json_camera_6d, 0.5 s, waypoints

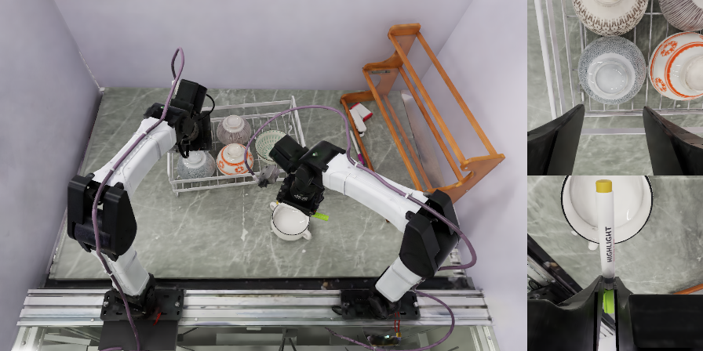R 114 90 919, -11 43 90, 37 -82 44, 12. L -196 -78 966, -9 -2 100, 99 -6 9, 63. Camera 967, 4 -52 -85
{"right": {"position": [0.114, 0.090, 0.919], "rotation": [-0.923, -0.378, 0.066, 0.367, -0.819, 0.440], "gripper": 0.012}, "left": {"position": [-0.196, -0.078, 0.966], "rotation": [-0.063, -0.998, -0.023, 0.994, -0.065, 0.087], "gripper": 0.063}}

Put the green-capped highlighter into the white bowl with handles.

{"right": {"position": [0.103, 0.101, 0.927], "rotation": [-0.934, -0.352, 0.051, 0.330, -0.804, 0.495], "gripper": 0.006}, "left": {"position": [-0.196, -0.078, 0.966], "rotation": [-0.063, -0.998, -0.020, 0.995, -0.064, 0.078], "gripper": 0.063}}
